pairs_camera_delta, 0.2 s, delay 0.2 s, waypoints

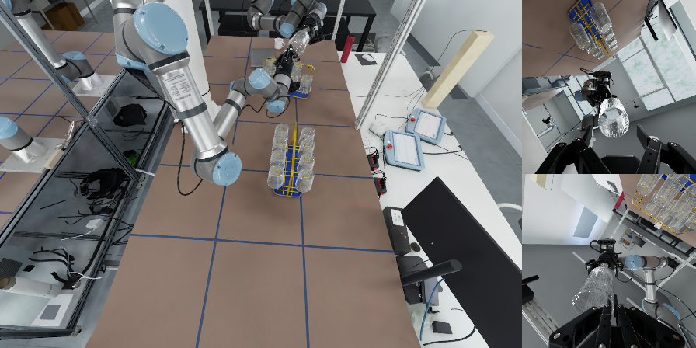R 134 -586 1024, 24 -94 24, -78 -4 63, 8. L 202 -664 1055, -40 75 -53, 80 1 -60, 88. Camera 1004, 1 -57 -82

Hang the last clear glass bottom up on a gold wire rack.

R: position x=+0 y=-4 z=+1 rotation rx=+0.0 ry=+0.0 rz=+0.2 grip=-8 | L: position x=-1 y=+1 z=-1 rotation rx=-0.3 ry=-0.4 rz=-0.1 grip=-1
